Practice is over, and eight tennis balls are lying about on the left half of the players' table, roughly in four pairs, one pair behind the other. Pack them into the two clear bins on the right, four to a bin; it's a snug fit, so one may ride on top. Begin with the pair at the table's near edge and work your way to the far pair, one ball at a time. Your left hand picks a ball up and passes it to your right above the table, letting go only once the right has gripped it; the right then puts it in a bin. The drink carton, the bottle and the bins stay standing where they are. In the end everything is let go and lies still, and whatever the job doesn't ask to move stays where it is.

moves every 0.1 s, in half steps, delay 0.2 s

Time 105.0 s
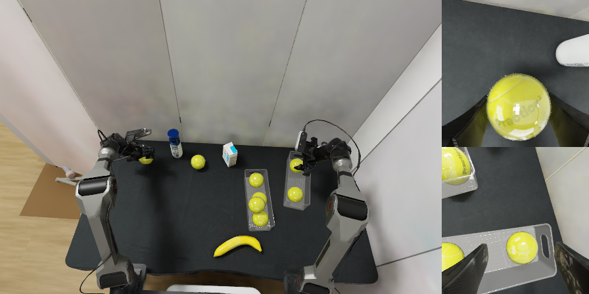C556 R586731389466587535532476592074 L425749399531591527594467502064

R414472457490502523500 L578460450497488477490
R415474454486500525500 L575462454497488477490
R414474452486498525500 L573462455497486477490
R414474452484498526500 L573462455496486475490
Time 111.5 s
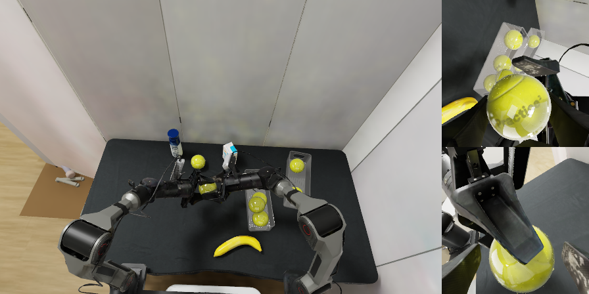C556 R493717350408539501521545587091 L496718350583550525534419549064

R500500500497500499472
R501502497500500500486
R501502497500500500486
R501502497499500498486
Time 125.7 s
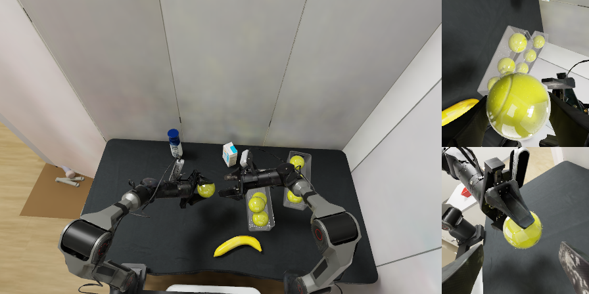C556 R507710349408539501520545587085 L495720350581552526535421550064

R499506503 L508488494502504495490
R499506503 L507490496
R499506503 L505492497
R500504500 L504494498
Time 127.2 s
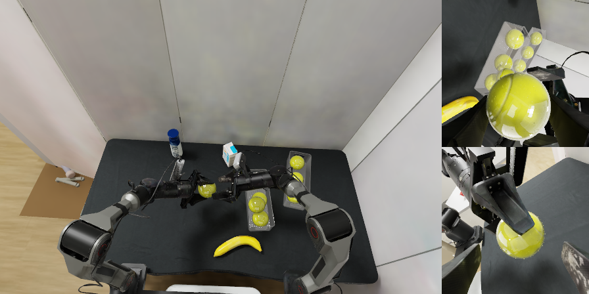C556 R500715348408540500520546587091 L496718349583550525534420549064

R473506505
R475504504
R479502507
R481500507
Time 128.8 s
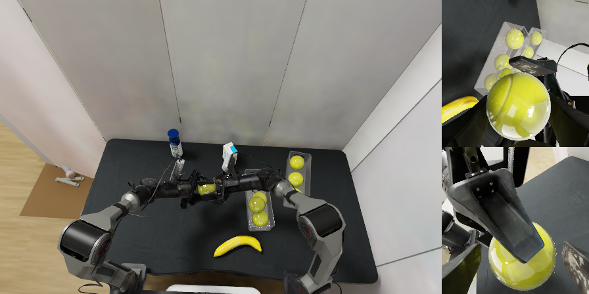C556 R492718349408539501520545587091 L496718349583550525534420549064

hold
hold
R500500500498500501460
R500500500498500501460
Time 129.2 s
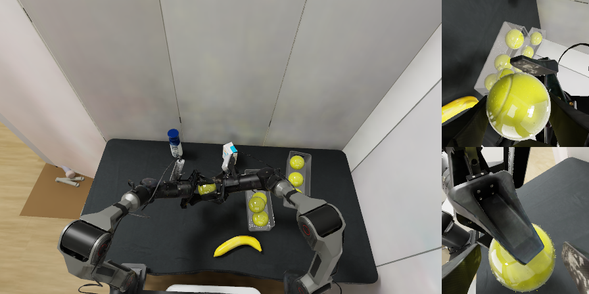C556 R492717349408539501520545587091 L496718349583550525534420549064

R500500500500500500473
R501500497498500501486
R499500498498500501486
R499500498500500500486
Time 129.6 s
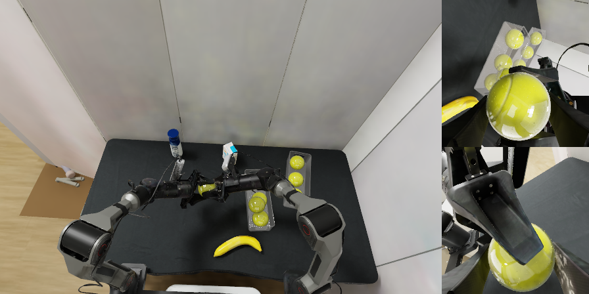C556 R492717349408539501520545587064 L496718349583550525534420549064

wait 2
L500500500500500500530
L500500500500500500530
L500502500500500500520
hold
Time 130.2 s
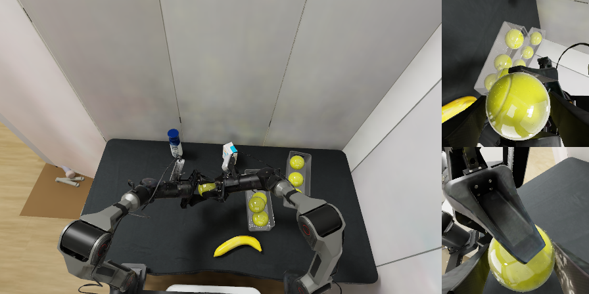C556 R492717349408539501520545587064 L496718349583550525534419549089

R530508502500502496490 L487496496503500505500
R559516505502502490490 L474490493506500511500
R582520507504502487490 L465486489507500514500
R568510505505500488490 L471494492506498512500
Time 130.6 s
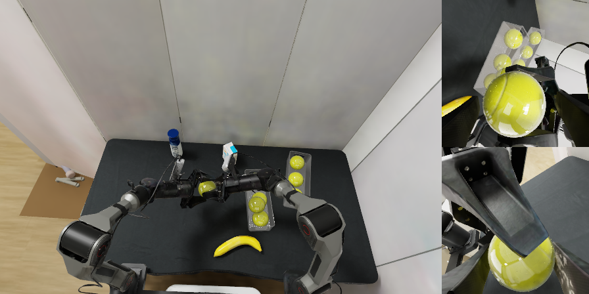C556 R495719349409541502522546586064 L495716349583550525535419547092

R569504502506498486490 L468496494507498514500
R574502504509498482490 L461496495508498516500
R588504508507500478490 L453496493509498518500
R569502507504502482490 L463500494507498514500
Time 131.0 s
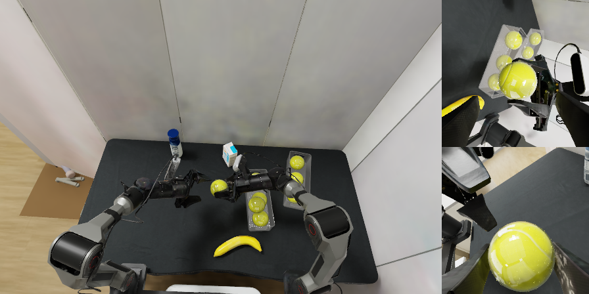C556 R506721351412548504527541587064 L491713347580554527540419542092

R571502506504502482490 L463500494507498514500
R577500509507502478490 L460500492507498517500
R591500514507502474490 L451498489507498519500
R569498511505502479490 L463500490505500513500
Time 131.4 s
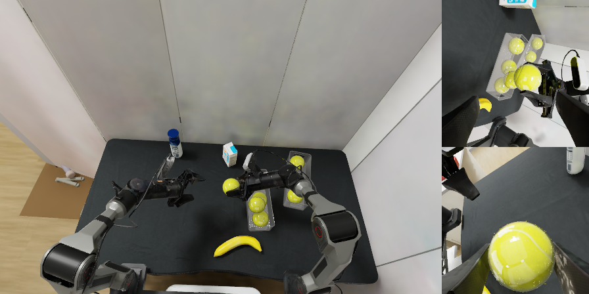C556 R517723353417556507532537587064 L486711347576557531545419538092

R570494513507502478490 L461500491505500513500
R576492517508502476490 L455500492507500514500
R590492521510504472490 L446496492508500516500
R572492517509504477490 L459500494506500512500
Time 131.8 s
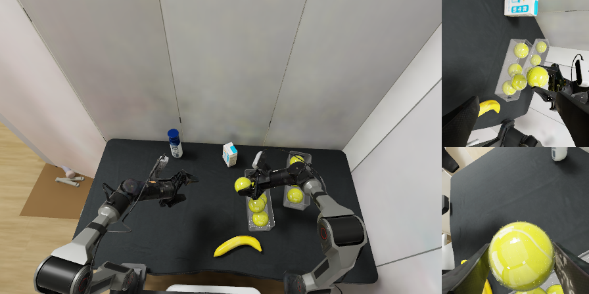C556 R530724355426566509538530588064 L478708346571561534551421534092

R572492517509504477490 L462502493505500513500
R579492517508504476490 L461500495507500514500
R593492522508506471490 L455498496509500518500
R573492518506504477490 L465498498507500514500
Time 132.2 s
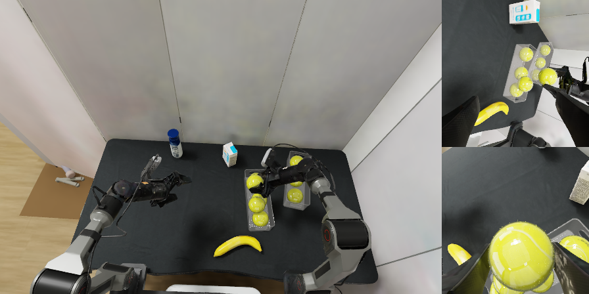C556 R541724358435575513543522588064 L472707344567564536557424530092

R575494517508504476490 L468496499509500513500
R580494519508504476490 L466494500509500513500
R593494522508504471490 L462492500513500516500
R575494517507504478490 L470496500509500513500
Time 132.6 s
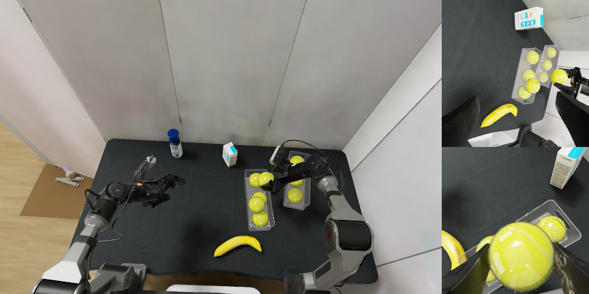C556 R553724361445582516546514588064 L466706344563567539562426527092

R576496517506504477490 L470496500510500515500
R584500517506504477490 L469496501512500514500
R595502522506504472490 L465494502513500516500
R576504517502504478490 L472496503509502513500
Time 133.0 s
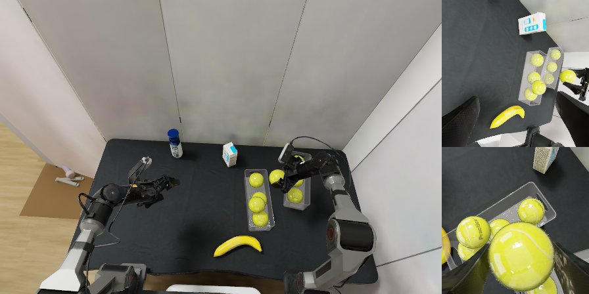C556 R565723364455587520549505587064 L461705343558570542567430523092

R575512515501500479490 L474496502510502515500
R582518514499498480490 L473496500513502516500
R590520516499498480490 L471496501513500516500
R574516513498498483490 L477498503509500513500
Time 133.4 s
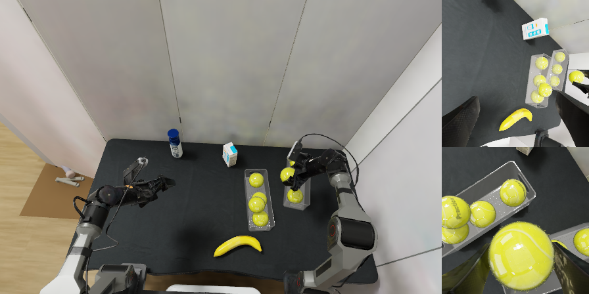C556 R575725366464591521550500587064 L458704342555571545571433520092

R561520509498498488490 L481500503508500511500
R548524506495496491490 L484500504508500511500
R545528504496496493490 L487498505508500511500
R540524504496498493490 L488500506507500510500
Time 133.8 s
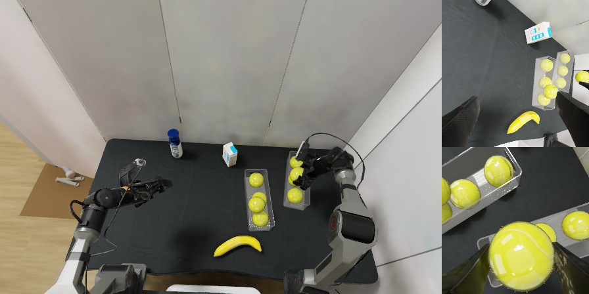C556 R585729368470593519549498587064 L455703342550572548576437516092

R536518504499498494490 L489500508508498507500
R531514504499498494490 L491498509508498507500
R530512505499498494490 L491498509508498507500
R530512505499498494490 L490500507505498506500
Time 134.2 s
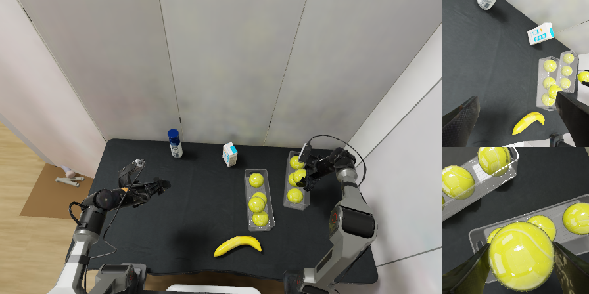C556 R589732368470594517547499588064 L453703342548573549578439514092

R530510505499498494490 L493500508505498504500
R529510503 L493500508506498503500
R523506501 L493500508506498503500
R518504500 L493500508505498504500
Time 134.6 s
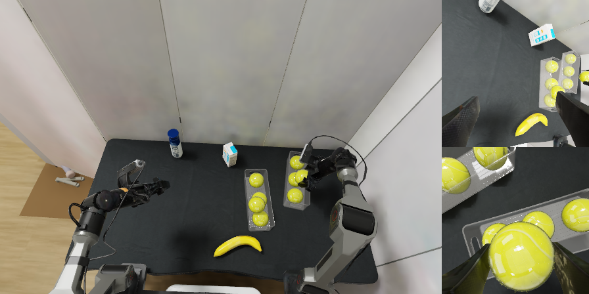C556 R591734369471594516547499588064 L453703341546573550579441513092

R516500501 L495502507
R516500501 L495504507
R516500501 L497502508
R514500502 L498502505
